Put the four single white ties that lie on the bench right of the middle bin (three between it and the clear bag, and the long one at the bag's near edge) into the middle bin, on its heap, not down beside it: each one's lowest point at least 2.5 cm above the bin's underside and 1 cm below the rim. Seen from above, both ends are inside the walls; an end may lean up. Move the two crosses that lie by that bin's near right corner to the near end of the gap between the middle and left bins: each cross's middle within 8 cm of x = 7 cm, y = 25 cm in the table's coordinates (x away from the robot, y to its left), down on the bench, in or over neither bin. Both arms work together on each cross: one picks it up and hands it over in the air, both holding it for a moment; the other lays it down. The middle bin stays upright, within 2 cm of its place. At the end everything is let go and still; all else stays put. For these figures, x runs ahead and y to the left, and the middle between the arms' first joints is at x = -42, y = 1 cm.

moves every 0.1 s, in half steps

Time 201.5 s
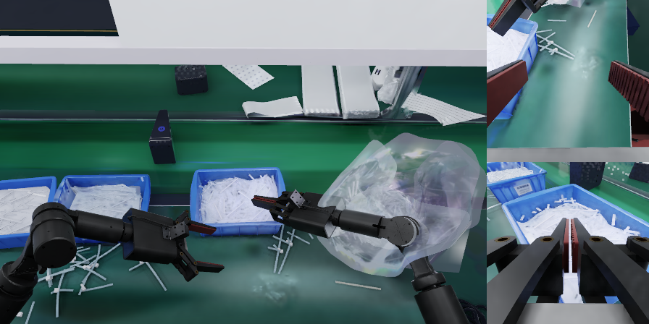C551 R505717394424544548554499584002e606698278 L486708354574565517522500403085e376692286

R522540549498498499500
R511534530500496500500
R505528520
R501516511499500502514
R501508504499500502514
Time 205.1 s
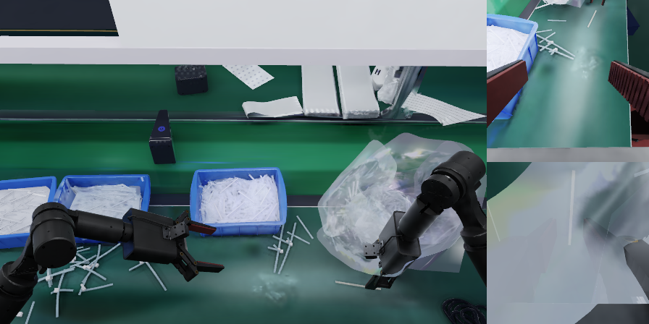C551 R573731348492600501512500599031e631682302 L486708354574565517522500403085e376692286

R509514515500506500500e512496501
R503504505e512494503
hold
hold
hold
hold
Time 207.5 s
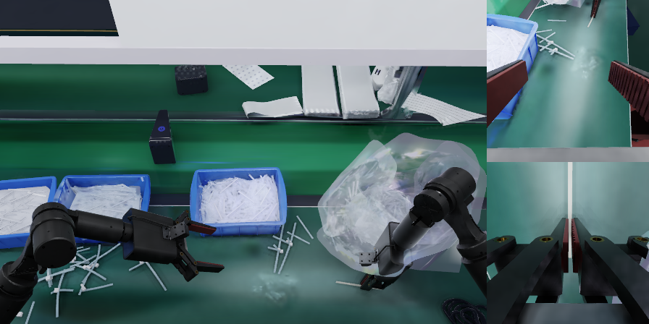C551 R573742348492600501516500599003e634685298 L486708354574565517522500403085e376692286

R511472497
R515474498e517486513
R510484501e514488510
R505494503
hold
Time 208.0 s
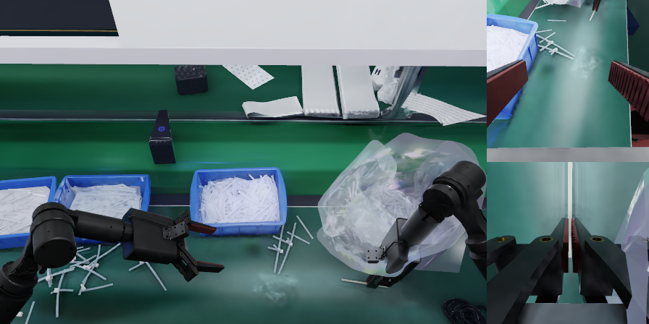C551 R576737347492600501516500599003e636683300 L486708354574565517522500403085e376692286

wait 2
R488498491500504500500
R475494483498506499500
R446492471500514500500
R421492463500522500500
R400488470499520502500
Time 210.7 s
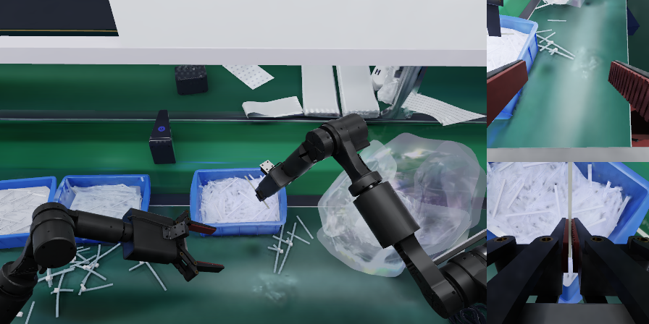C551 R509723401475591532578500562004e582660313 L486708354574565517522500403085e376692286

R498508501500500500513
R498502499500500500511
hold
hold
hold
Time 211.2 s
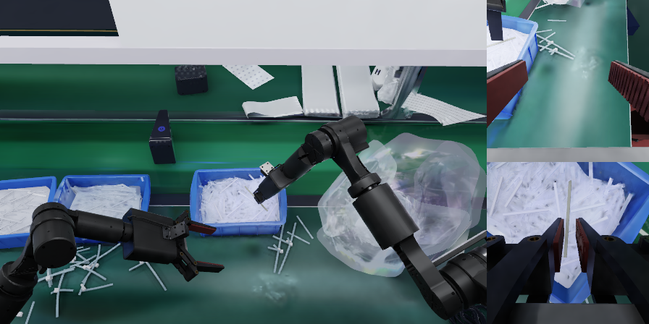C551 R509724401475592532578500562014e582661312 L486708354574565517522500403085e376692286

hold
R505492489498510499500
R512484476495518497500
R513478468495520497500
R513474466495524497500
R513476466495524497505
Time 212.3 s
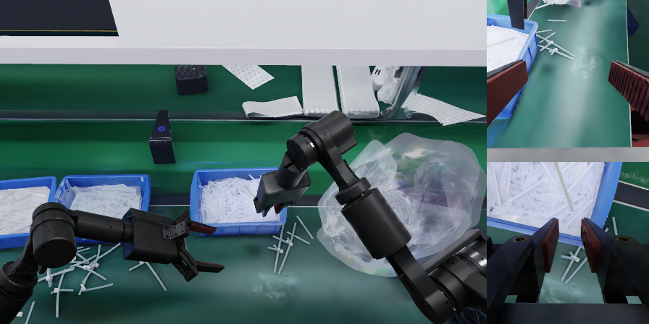C551 R515716385493595529597500524028e578660310 L486708354574565517522500403085e376692286

R512506462492522498513
R511514457492522498509
R512518462492522498507
R512518464492524500500e502504499
R514522464490528499500e504502501
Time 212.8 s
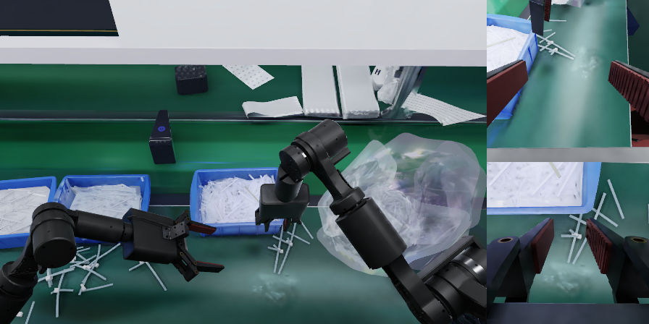C551 R518720375499597523600501501038e576662308 L486708354574565517522500403085e376692286

R513524466490528499500
R514528469487530501500
R514530469487530501500
R514534477489528501500
R511538482491524502500e514508504
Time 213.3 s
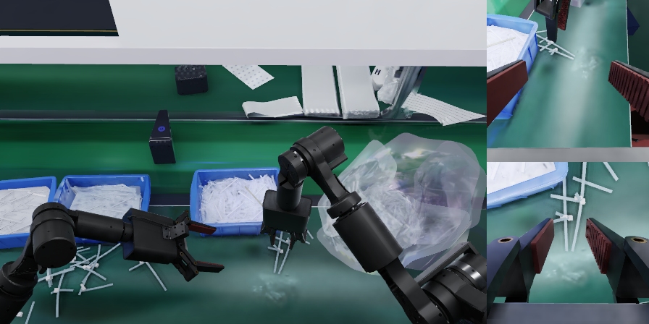C551 R522727368503599514597500476038e575664306 L486708354574565517522500403085e376692286

R509538488493516502500e519506507
R511536499496508501500
R508522502
R502506499
hold
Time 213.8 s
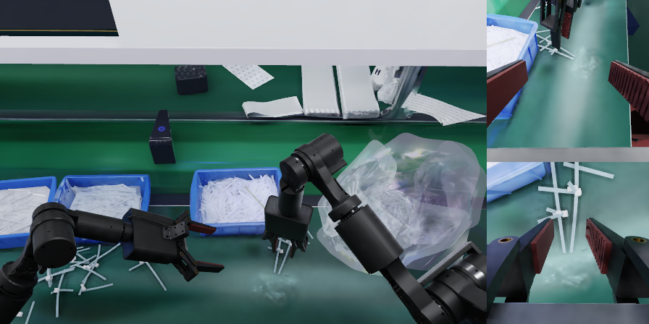C551 R523734367503599509595500469038e577665307 L486708354574565517522500403085e376692286

hold
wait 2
R504514493502502499492
R507528487502504499492
R507536487500502500484
R504534493498500499484
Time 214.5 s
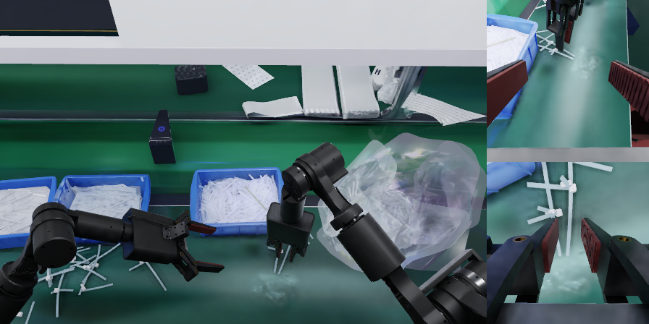C551 R525738365504599510594500466022e579668305 L486708354574565517522500403085e376692286

R501520496500500500487e511502505
R501508498e511498507
hold
hold
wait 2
R498502501
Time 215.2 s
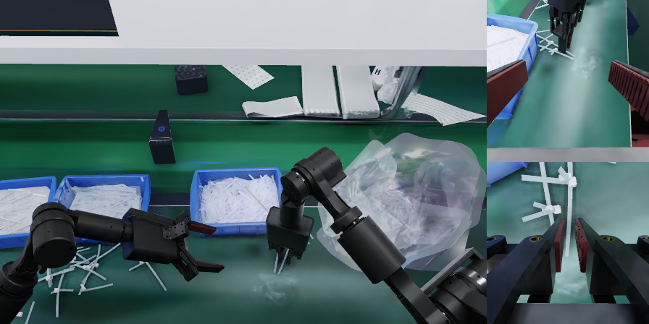C551 R525741365504599510594500467012e580669305 L486708354574565517522500403085e376692286

R498504501
R498506499
R500506500
R500506500e508492510
R500506500e510492511
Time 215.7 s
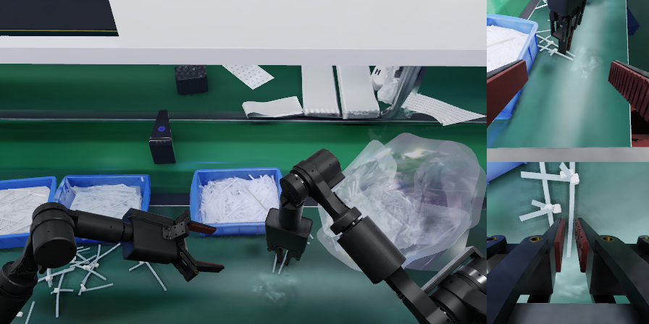C551 R524742364503599510594500466012e581669306 L486708354574565517522500403085e376692286

R502504501
R500506500
R500506500
R500506500
R500506500500500500495
R499504502500500500495e504494507
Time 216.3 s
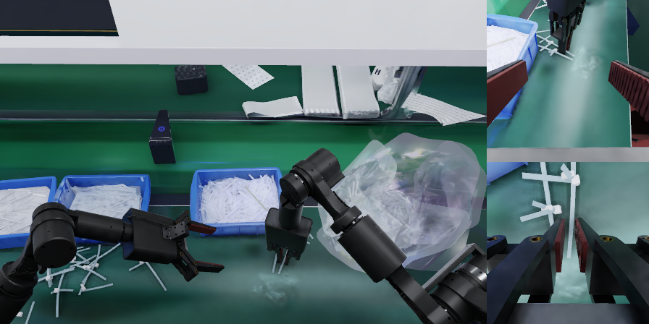C551 R524742365503599510594500467012e582668306 L486708354574565517522500403085e376692286

R500502500500500500494
R504502501
hold
hold
R501492498
R501482498
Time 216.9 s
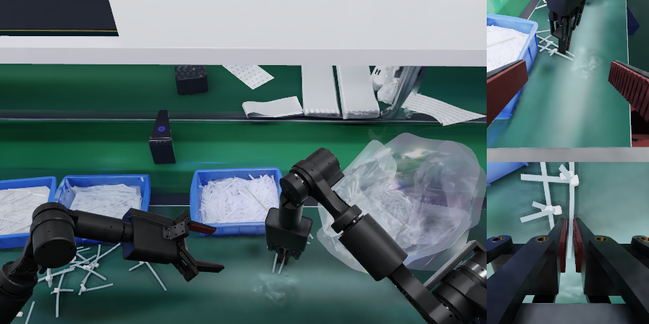C551 R524742365504599510594500467007e582668307 L486708354574565517522500403085e376692286

R500476500
R499476502
R499486502
R500496500
hold
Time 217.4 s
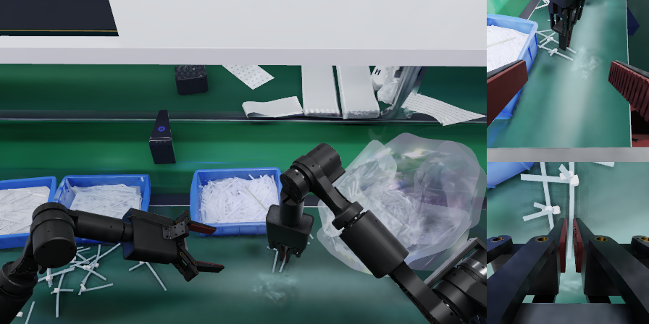C551 R525739365504599510594500467007e582667308 L486708354574565517522500403085e376692286

hold
R500484500
R501468498498498499500
R499438496500486500500
R498416491500476500500
R498432493500474500500
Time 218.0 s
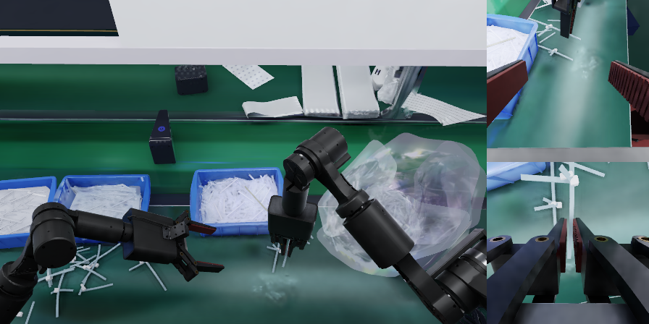C551 R524725363503599510598499478007e583663311 L486708354574565517522500403085e376692286

R499454496500476500500
R499470496502464501500
R498478491502452501500
R498486491500446500500
R496494493500444500500
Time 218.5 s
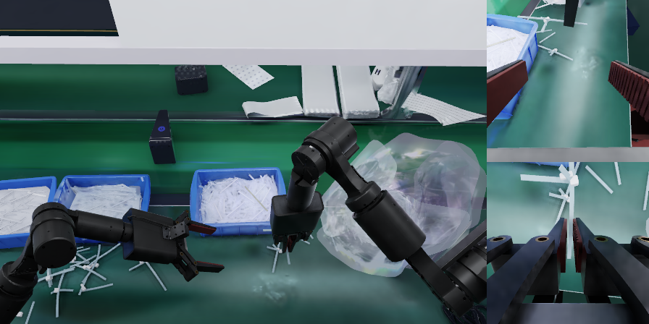C551 R524719361499599510598499519007e587661314 L486708354574565517522500403085e376692286

R493498496500444500500
R490502497499442502500
R488504497499444502500
R490506497500444500500
R488508499500444500500
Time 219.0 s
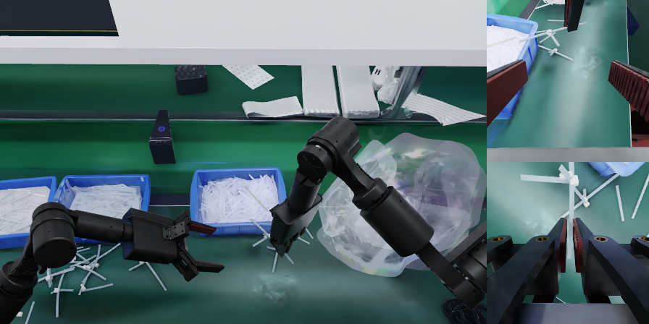C551 R521720360493599507573500568007e591659317 L486708354574565517522500403085e376692286

R490508499500446500500
R490510497500444500500
R490512497500444500500
R490512497500448500500 L507510506500506500492
R493510496500452500500 L512522509499512502492
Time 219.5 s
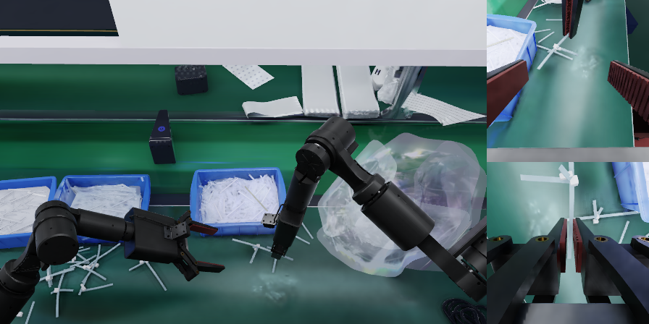C551 R518723359490599503529500596007e593656318 L487709354574565515519500402081e377692287

R495512497500456500500 L515528512497514503484
R495516497500458500500 L517530515497516503484
R495514497500468500500 L511532511499512504484
R496508499498476499500 L507534506499506502484
R498504499498488499500 L504520501499502502484
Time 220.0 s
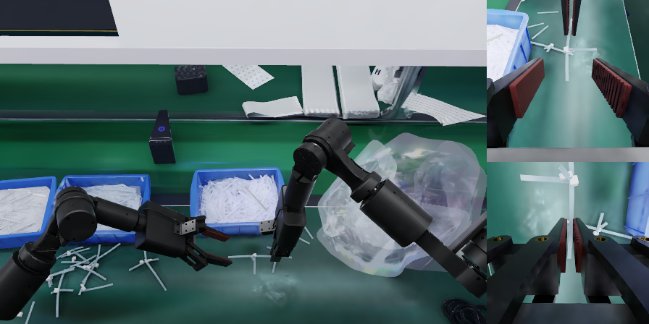C551 R517726359490599500499500600007e593654319 L489716357574567507510500400055e380690292

L502506501498500499484
L502500501500500500485
L500500500500500500492
hold
hold
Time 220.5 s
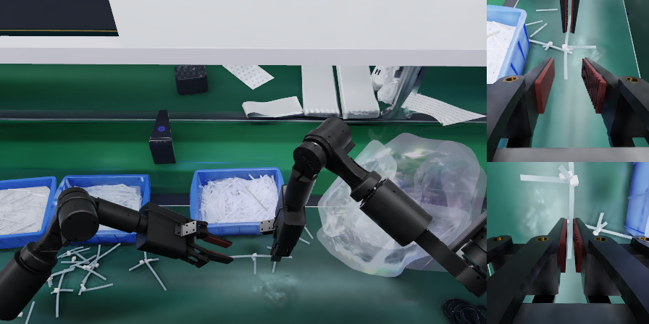C551 R517726359490599499498501600007e593654319 L489717357574567507510499400032e380690292

hold
L508508502
L514516504
L523528506500498500492
L531534508500496500492
L528530503500496500486
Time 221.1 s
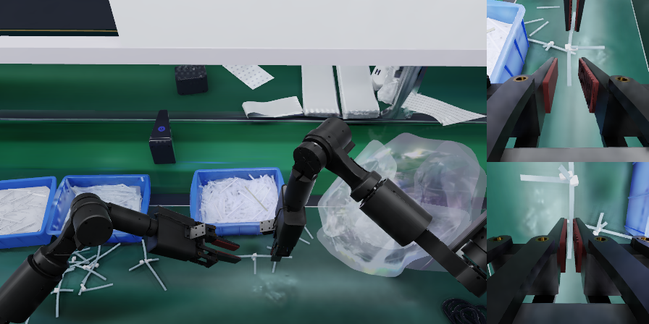C551 R517726359490599499498501600007e593654319 L494722359574567508511500401022e383692291

L520522501500498500492
L510512501500500500487
L504504501500500500490
L502500501500500500494
hold
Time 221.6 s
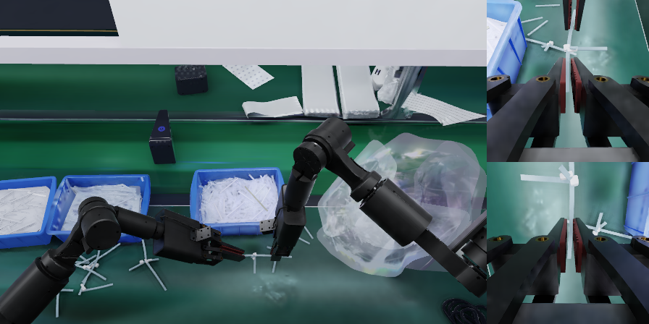C551 R517726359490599500499500600007e593654319 L496725359574567509512500401005e384693291

hold
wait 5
R500500500500500500516
R500500500500500500516
R500500500500500500513
hold
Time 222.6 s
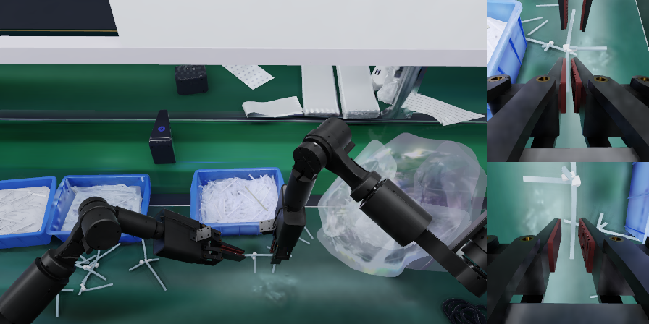C551 R517726359490599499499501600020e593654319 L496725359574567509512500401005e384693291

hold
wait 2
R504488499
R508476500
R518476494501506502500 L484504500
R528484487502512507500 L467510500
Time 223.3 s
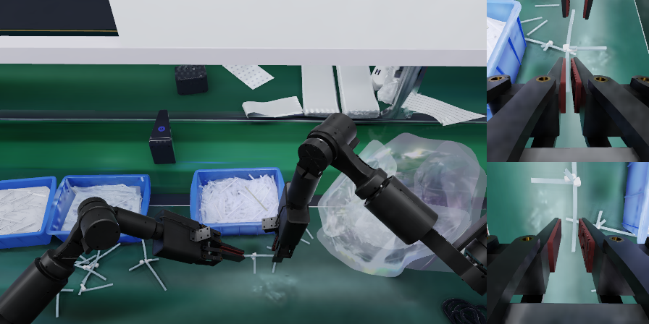C551 R518722358489599500500500600020e594654320 L496725359574567508511500401005e384693291

R556482461502526515516 L429520504500512500500
R580476440503542521516 L400530504498524499500
R600474444509528537516 L383528504496492501500
R606474451513512553507 L385520497498464501500
R600486473511502544500 L394522485502454501500
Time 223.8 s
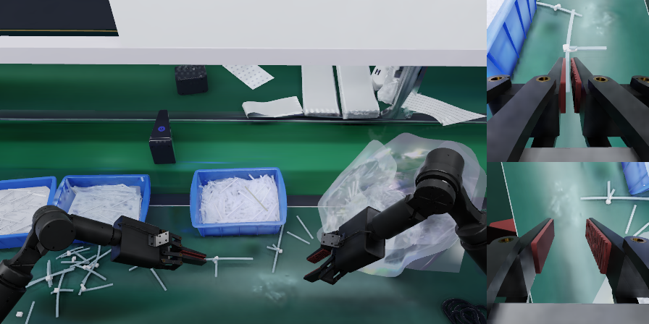C551 R538714345458590510522500598037e635674308 L470731359573567513519499402005e370692278

R584494489508494531500 L406526481500450500500
R558496501505494522500 L428526481500460500500
R545500504500496515500 L448526484500472500500
R522500502500498508500 L464526488500480500500
R508502502 L473528493500484500500
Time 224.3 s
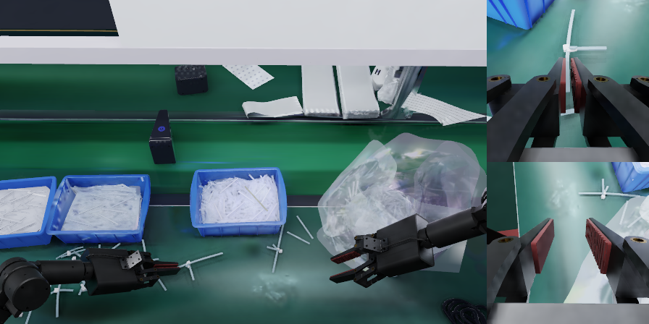C551 R549713345443582510518500598037e656678294 L455737356566567534546500411005e365694253

L485524494500490500500
L495516497
L501510498500500500511
L500504500500500500511
L500502500500500500509
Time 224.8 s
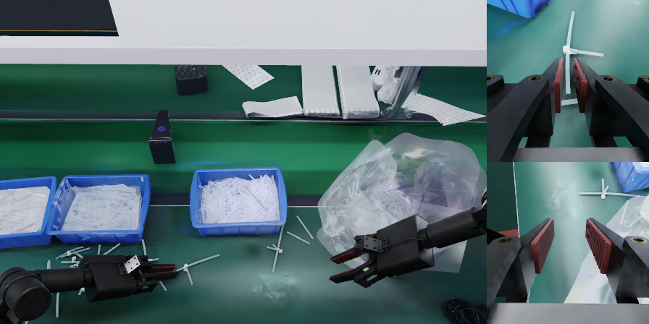C551 R549713345443582510518500598037e656678294 L454740355565567536549500413012e366694248

hold
hold
hold
R496500499500504494500 L500486500
R492502498497508487500 L502470501
R486502498496510482500 L518456501501512498500
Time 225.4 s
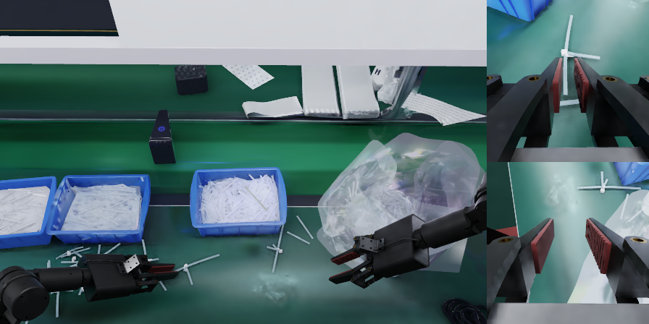C551 R549714345449586511523501597037e652677298 L455737354566567535547499412013e365694251

R482502497497512481500 L531452500501524496500
R475504500495516480500 L549432503504538493515
R470506503495522478500 L562418502504546491515
R465506505495528480500 L567408505503530488523
R463506507494530484500e420482537 L567408505503510490516
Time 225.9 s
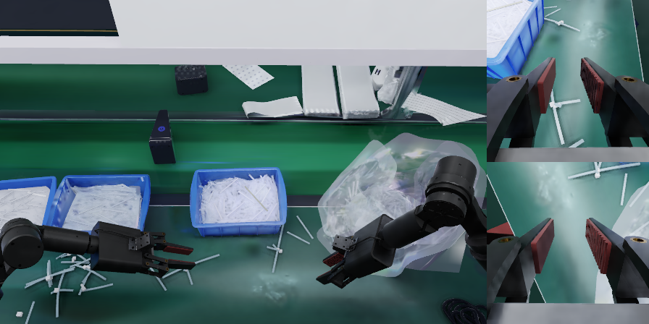C551 R543716345469594515544500590037e634674308 L469718355578561516522498402033e364691272

R465508507495532488500e431488525 L551434501502500499510
R466510510496532493500 L533460499501496504500
R466510512497534495500 L515480500
R467512514499536496500 L504492501
R467512516499538498500
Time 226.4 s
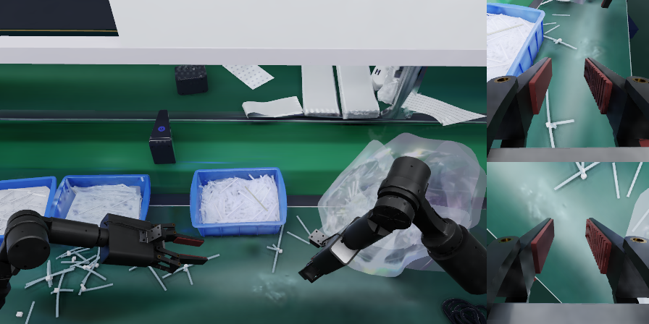C551 R535719349481596520571500570037e618673311 L475711354577562518523499403038e366691277

R464512517498542499500
R464514519497546497500
R464516519497548497500
R463514521495550497500
R467516524490552497500
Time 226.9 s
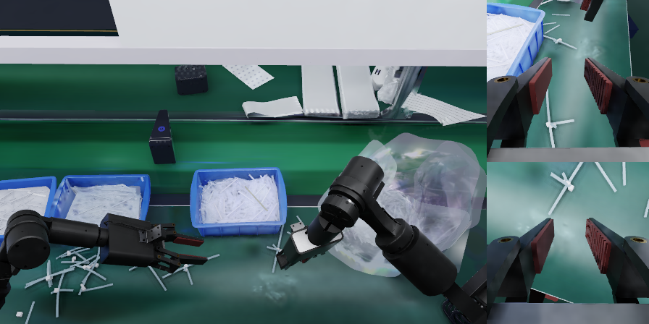C551 R527723355493597523595499531037e600672310 L475711354577562518523499403038e366691277

R469516523488550497500
R472516521488548497500
R476516519490540499500
R481516516492532500500
R485518517492528500500
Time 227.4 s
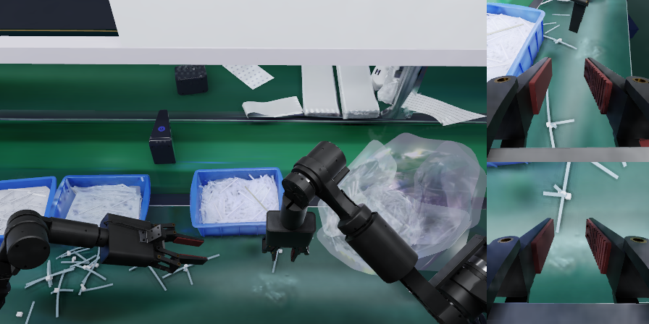C551 R522728360502599515600499494037e585667309 L475711354577562518523499403038e366691277

R485522517491526502500
R490526516493522502500
R494530513496516501500
R496518507498508499500
R498506501e502492507
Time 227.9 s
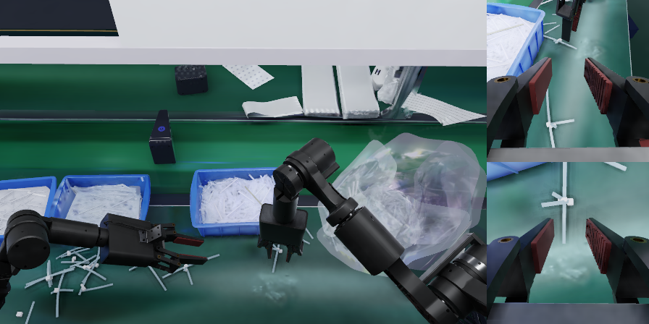C551 R521734363503599510598499479037e580664308 L475711354577562518523499403038e366691277

Re506494508
hold
hold
hold
hold
R497516503500502500492
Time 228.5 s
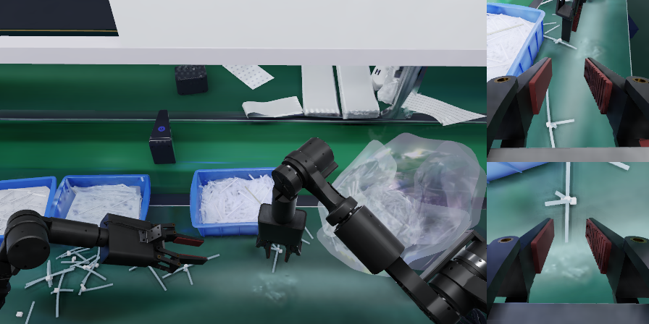C551 R519734364503599511598500479037e580663309 L475711354577562518523499403038e366691277

R495534505500504500492
R497542503498504499484
R498540499498502499489
R500526500500500500493
R500512500
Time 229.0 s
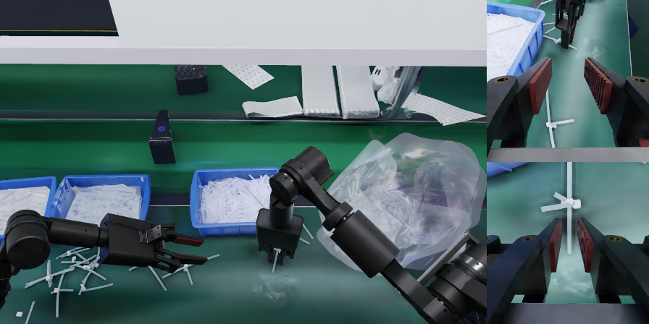C551 R519741365503599510597500477018e579664308 L475711354577562518523499403038e366691277

R500506500e511496507
R501506498e510494509
R502506499
R502504501
R502504501500500500492
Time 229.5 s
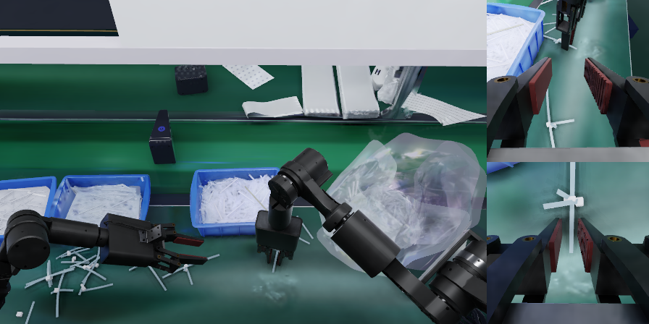C551 R518742364502599511597500478018e580664309 L475711354577562518523499403038e366691277

R500502500500500500492
R500502500500500500488
R502504499498502499494
hold
hold
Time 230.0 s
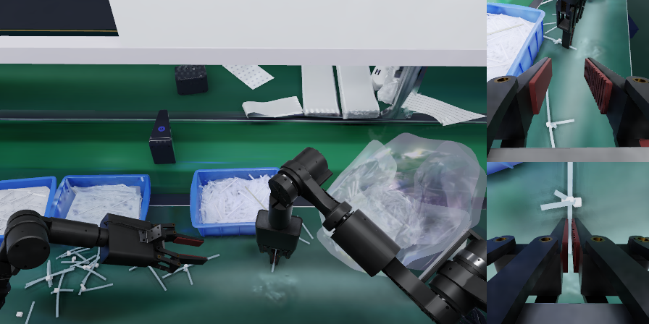C551 R518742365502599510597500477004e580663309 L475711354577562518523499403038e366691277

hold
hold
R502490501
R500480500
R500476500
R498476499
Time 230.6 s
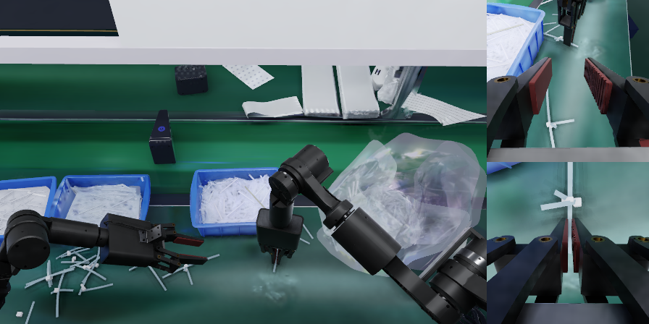C551 R519740364503599510597499477004e580663309 L475711354577562518523499403038e366691277

R499486502
R499494502
hold
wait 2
R498488501502498501500
R496478501502496501500
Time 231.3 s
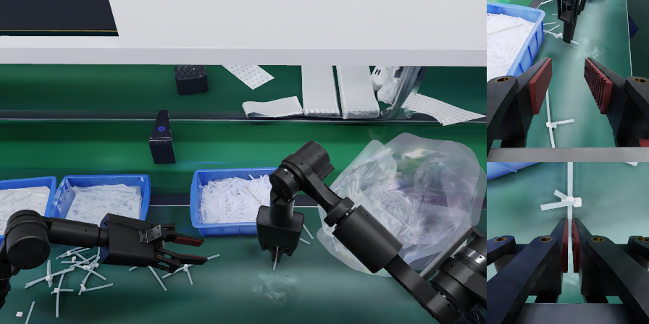C551 R519738364503599510597499477004e581662310 L475711354577562518523499403038e366691277

R495464503500478500500
R497456505500460500500
R496444509501450502500
R497436512501444502500
R497440512500446500500
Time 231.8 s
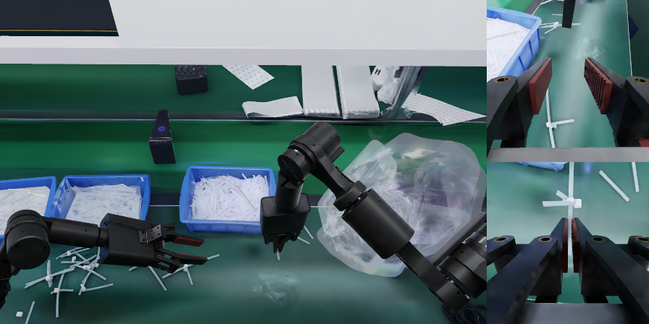C551 R519724365499600510598500519004e584657315 L475711354577562518523499403038e366691277

R497448512500450500500
R496454514502450501500
R498456516502448501500
R500466516500448500500
R500474515500448500500
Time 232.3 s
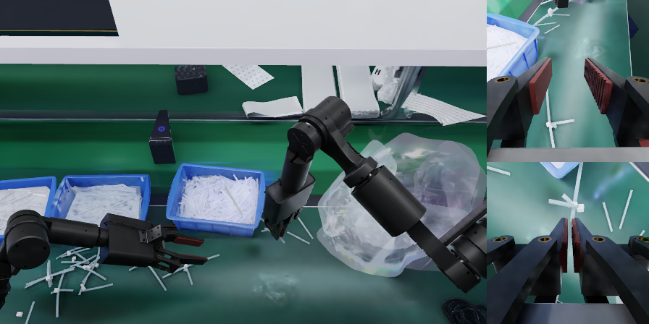C551 R518714368494600508578499563004e587649319 L475711354577562518523499403038e366691277

R503482511499458502500
R504488509499468502500
R510500503500466500500
R514508495500464500500
R512518487500466500500
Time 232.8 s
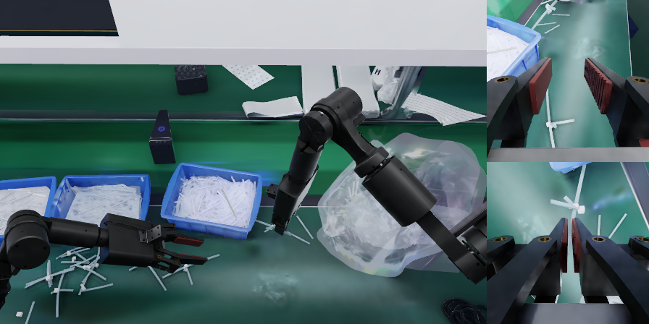C551 R520713370491599506552500586004e591647322 L475711354577562518523499403038e366691277

R509528480500468500500
R506528479500464500500
R501524482500458500500
R496520482500456500500 L518502503502506501500
R494522482500456500507 L536506505501514502500
